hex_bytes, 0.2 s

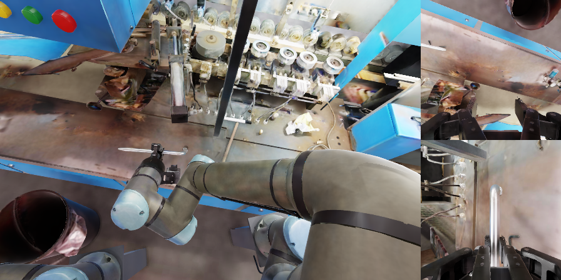R -116 647 266, 3 68 73, -5 73 -68, 15. L -436 350 200, -10 87 49, -98 0 -19, 59. Camera 768, 9 89 45, 99 -10 0

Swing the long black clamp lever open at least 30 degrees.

80384D846800800800FF9800800800800800800519
